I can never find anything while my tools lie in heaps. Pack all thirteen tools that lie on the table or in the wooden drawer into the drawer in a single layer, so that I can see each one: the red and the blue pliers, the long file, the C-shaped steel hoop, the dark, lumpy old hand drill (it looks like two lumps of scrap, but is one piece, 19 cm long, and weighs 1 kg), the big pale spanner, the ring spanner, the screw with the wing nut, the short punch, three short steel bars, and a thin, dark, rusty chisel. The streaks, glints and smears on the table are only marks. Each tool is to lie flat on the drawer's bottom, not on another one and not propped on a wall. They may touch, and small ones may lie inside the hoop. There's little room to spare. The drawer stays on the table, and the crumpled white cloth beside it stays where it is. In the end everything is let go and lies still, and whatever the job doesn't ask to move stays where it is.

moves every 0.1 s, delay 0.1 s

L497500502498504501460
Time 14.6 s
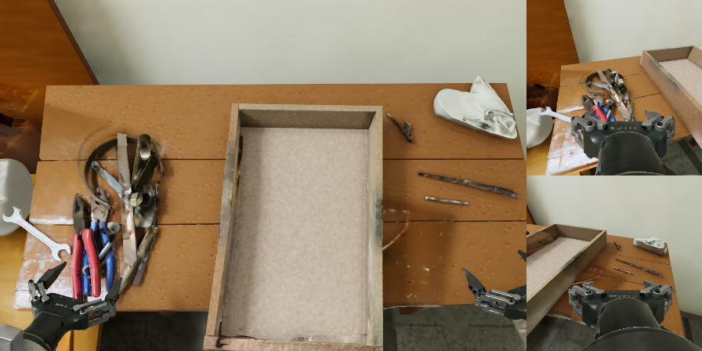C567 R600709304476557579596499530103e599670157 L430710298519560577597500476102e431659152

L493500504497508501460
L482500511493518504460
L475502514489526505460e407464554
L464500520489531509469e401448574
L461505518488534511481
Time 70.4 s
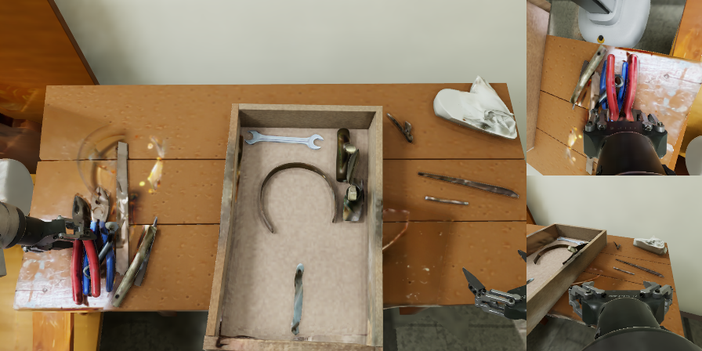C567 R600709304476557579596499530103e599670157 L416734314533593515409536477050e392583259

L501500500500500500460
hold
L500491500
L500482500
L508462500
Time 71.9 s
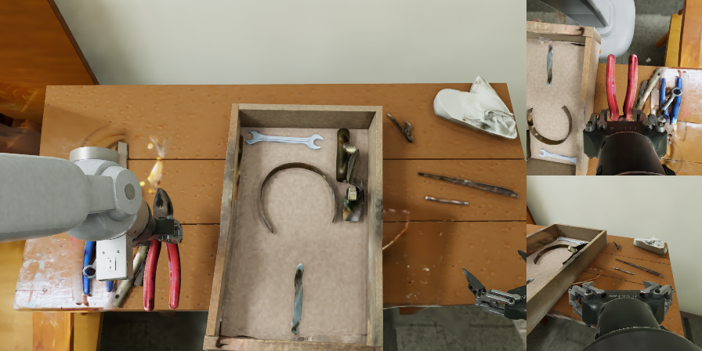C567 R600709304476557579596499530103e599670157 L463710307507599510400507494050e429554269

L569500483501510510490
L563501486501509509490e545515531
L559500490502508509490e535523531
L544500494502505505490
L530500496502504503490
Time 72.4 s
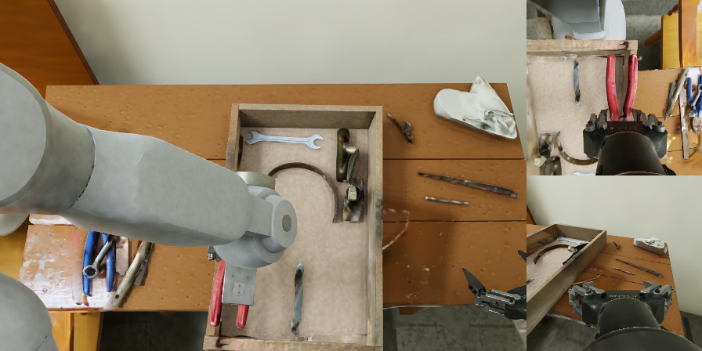C567 R600709304476557579596499530103e599670157 L494710300491599512401490508050e451559285

L510500500e500511510
L505499501e491510508
hold
L502499501
L501500501
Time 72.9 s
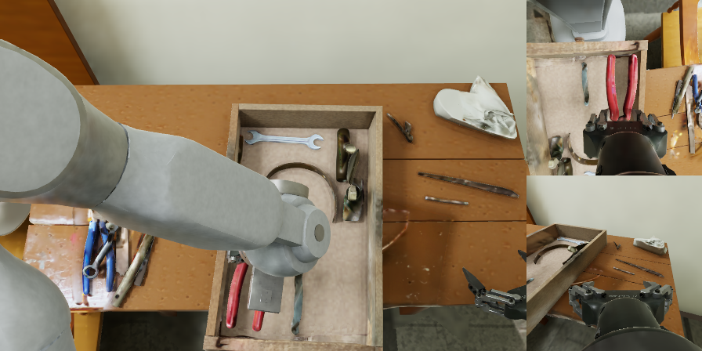C567 R600709304476557579596499530103e599670157 L499710300489599513401487510050e454562288

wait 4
L499501500
hold
L499512499e485523516
L499522499e483536525
L500535496
L501541499
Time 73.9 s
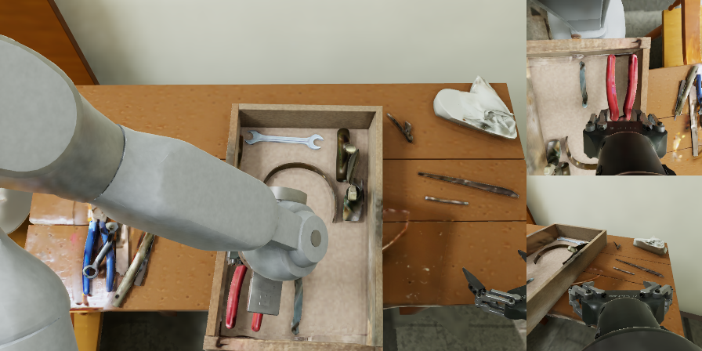C567 R600709304476557579596499530103e599670157 L499716300489598514401487510050e450572295

L499542499e497547524
L499537499e489550522
L501526498
L501517499
L500508501500500500514e488519505
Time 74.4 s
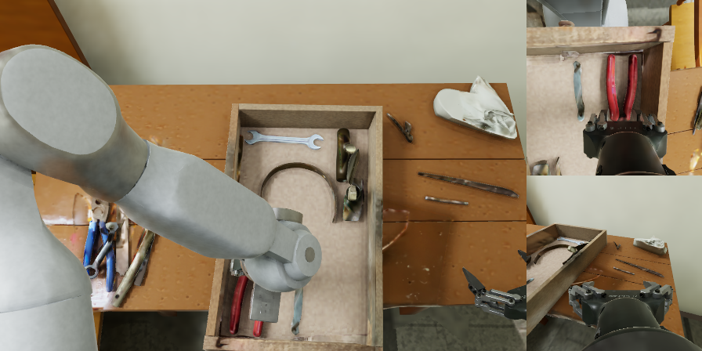C567 R600709304476557579596499530103e599670157 L499733300489598513401487510050e450590304

L500503500500500500507e482518503
L500500499499500499505
hold
hold
hold
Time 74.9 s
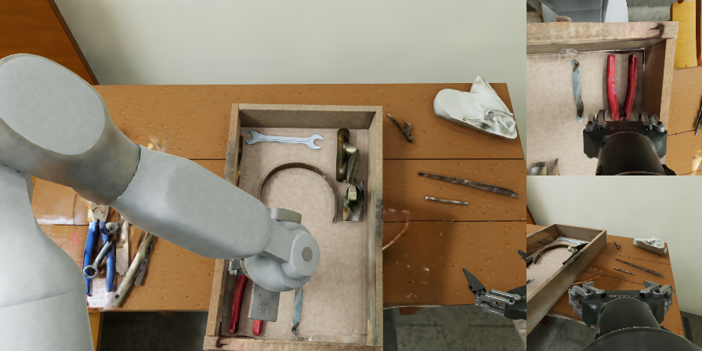C567 R600709304476557579596499530103e599670157 L499735300489599513401488510057e446595305

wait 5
L500489500
L500479500
L500459501
L497445501e469474482
L483453508501502500475e456478478
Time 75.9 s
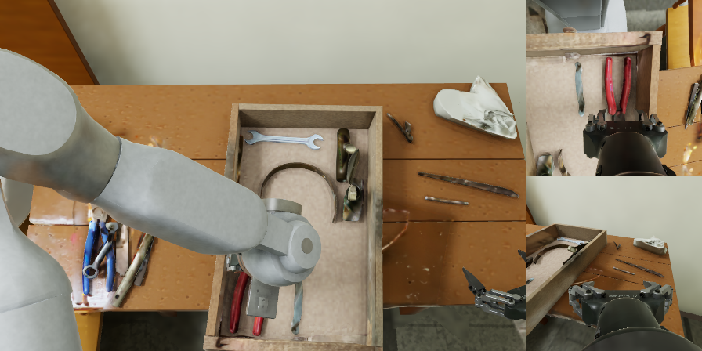C567 R600709304476557579596499530103e599670157 L498726300489599512401487510057e443589302

L469471511500504500475
L448487516500506501482
L436496521500506501495
L429501520499506501500
L431501522500506501500
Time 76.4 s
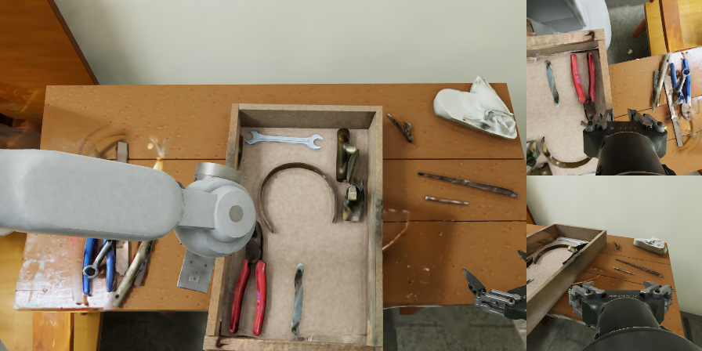C567 R600709304476557579596499530103e599670157 L475712308490598514403487520032e414582284

L431501522500506501500
L430500524500506500500
L434508523500505500500
L437517523500504501500
L455522515e490508487
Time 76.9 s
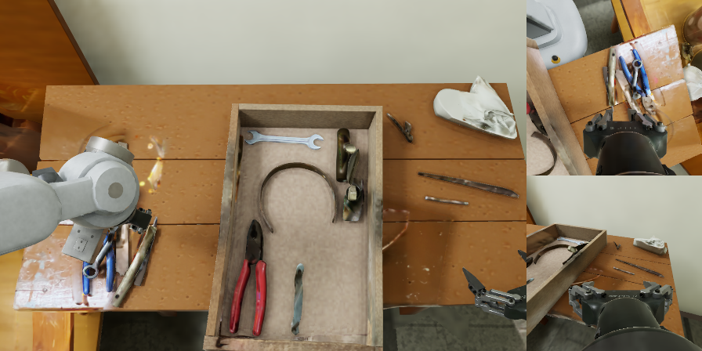C567 R600709304476557579596499530103e599670157 L444713317491598516406486532032e390589261

L470522510500500500500e502496501
L485512506
L493504503
L500499503
L500499502
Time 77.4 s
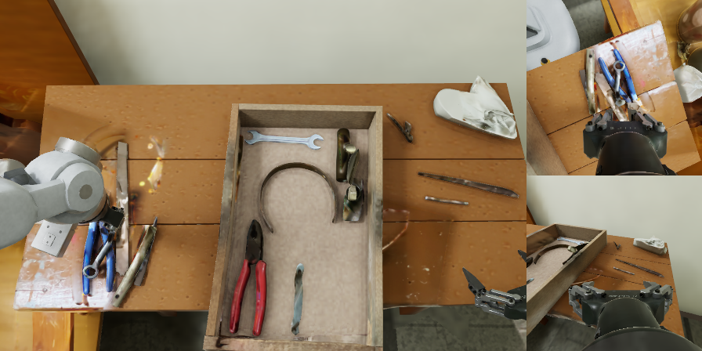C567 R600709304476557579596499530103e599670157 L430721320491598516407486535032e388590257

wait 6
L498500496499500499495
L496500491497501497495
L491502480493501494500e495493484
L488502474491500492500e498486483
L486509479493500495500
L490517485495500497500
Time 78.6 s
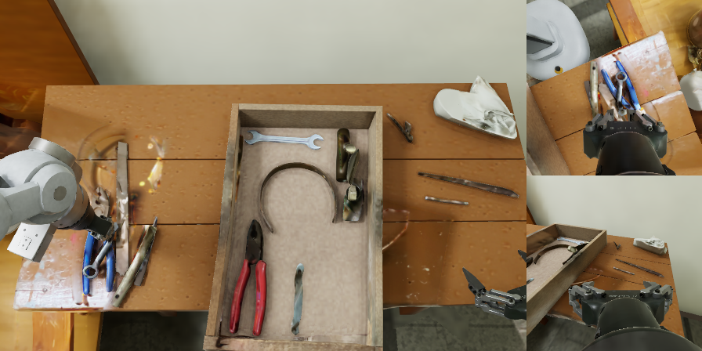C567 R600709304476557579596499530103e599670157 L428721314500600508407497537028e387588253

L496526490497500498500e510496517
L498530495e517492528
L496523497
L497517496
L499508499499500500473e516489517
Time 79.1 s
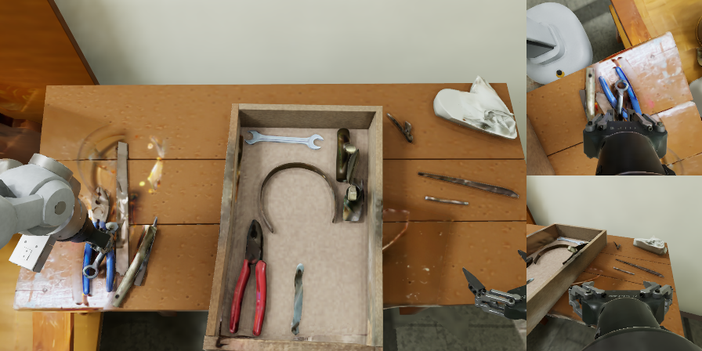C567 R600709304476557579596499530103e599670157 L426732311502600505407501537028e390587259

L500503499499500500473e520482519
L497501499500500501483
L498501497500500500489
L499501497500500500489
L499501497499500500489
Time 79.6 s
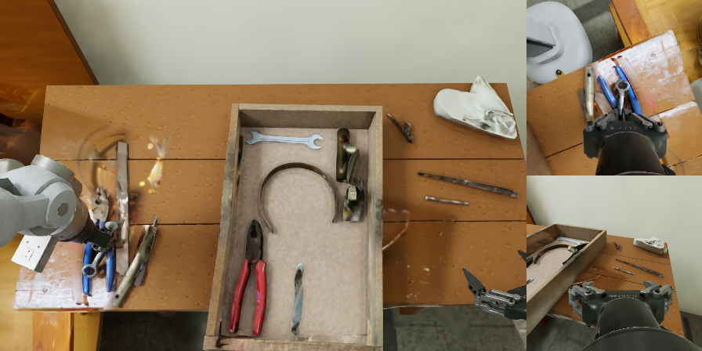C567 R600709304476557579596499530103e599670157 L426733311502600505407501537013e395583264

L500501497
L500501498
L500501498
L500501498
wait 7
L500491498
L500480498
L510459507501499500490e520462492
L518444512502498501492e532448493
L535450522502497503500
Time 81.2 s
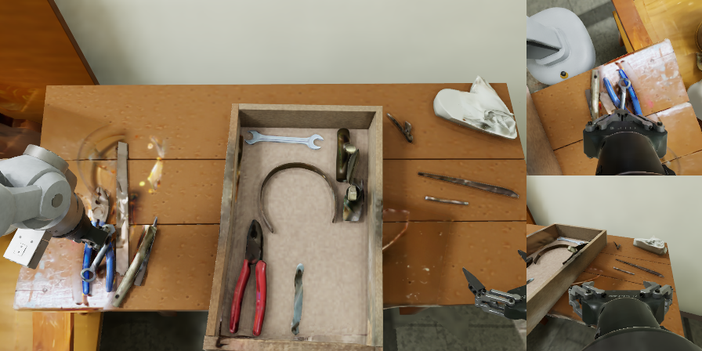C567 R600709304476557579596499530103e599670157 L428723311502600503406501535000e398576262

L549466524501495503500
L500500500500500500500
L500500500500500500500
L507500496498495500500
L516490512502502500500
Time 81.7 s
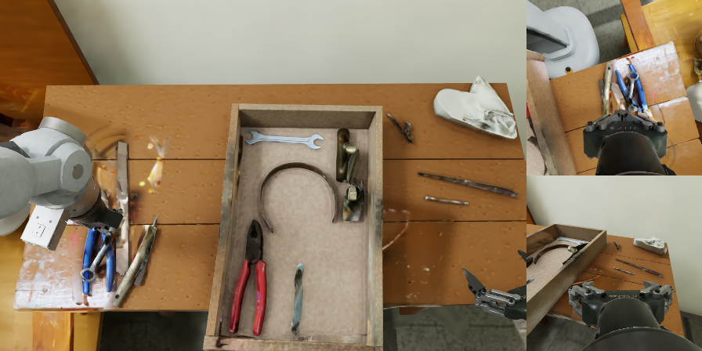C567 R600709304476557579596499530103e599670157 L437714314500600501404500529000e406567264

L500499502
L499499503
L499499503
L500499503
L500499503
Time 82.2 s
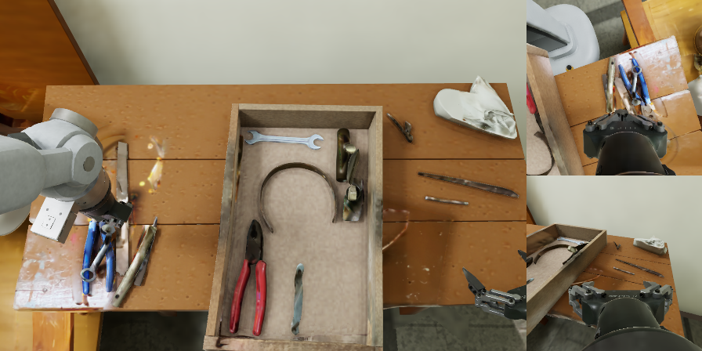C567 R600709304476557579596499530103e599670157 L439713315500600502405499530000e408566266

L500499502
L501499502
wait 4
L495499499500501500521
L489498498500502500521
L477501493499505500518e503491492
L469503492499507500505e504490492
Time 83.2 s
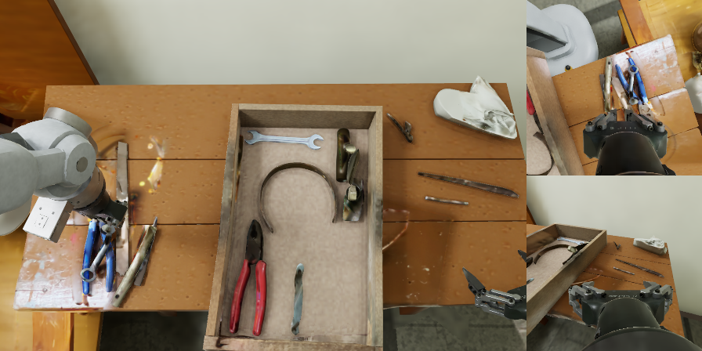C567 R600709304476557579596499530103e599670157 L437712316500600503405499532016e407566264

L470514493499505501500
L480524496499502500500
L491525495e509507519
L496519498e516501520
L497509499
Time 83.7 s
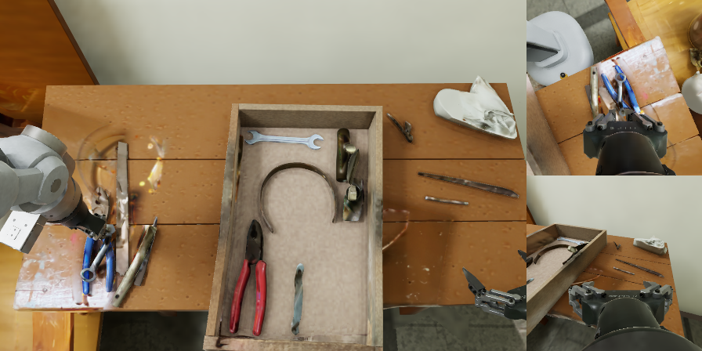C567 R600709304476557579596499530103e599670157 L427720313502600502408501539021e408567266

L497504497
hold
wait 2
L497501495
L496501491
L493501483
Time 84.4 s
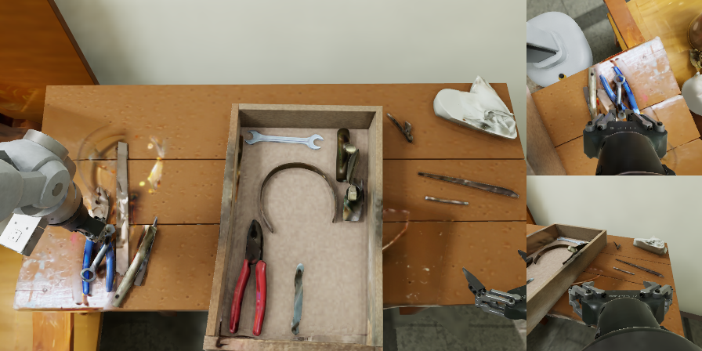C567 R600709304476557579596499530103e599670157 L426722312501600501408500539021e410567269

L490502476e500492491
L492511478e500500500
L495519484499501500500
L498526492
L498529496
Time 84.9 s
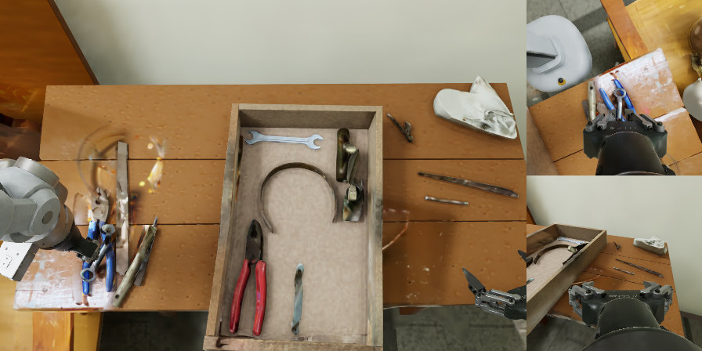C567 R600709304476557579596499530103e599670157 L423727304501600501408500540021e409568268

L499522500
L499514500
L500506501500500500480
L500503501500500500480
L500501501500500500488
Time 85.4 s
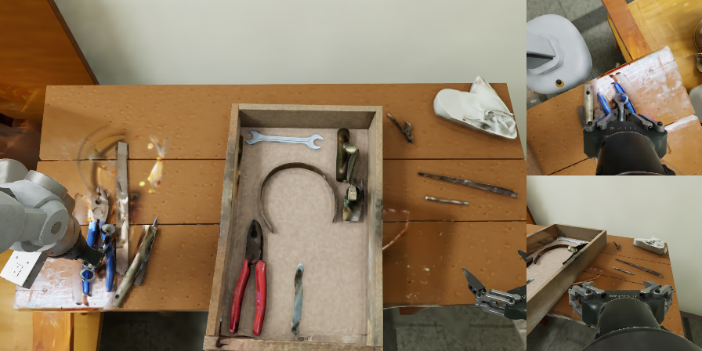C567 R600709304476557579596499530103e599670157 L423735303501600501408501540014e407574273

L500501501500500500488
L500501501500500500488
hold
L500492500
L500484500
L506465502
L511452504500499501490
L527453513501498502490
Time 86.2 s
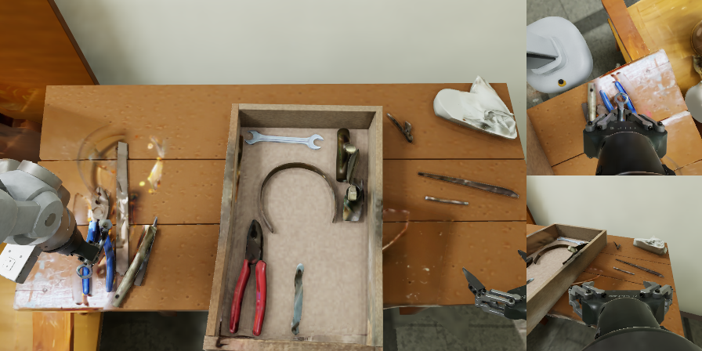C567 R600709304476557579596499530103e599670157 L424725304501600501408500539014e410568269

L540462515501496503490
L553478521501496504490
L558491524501496505490e556491533
L561500524500496505490e561499537
L559500528501495505490
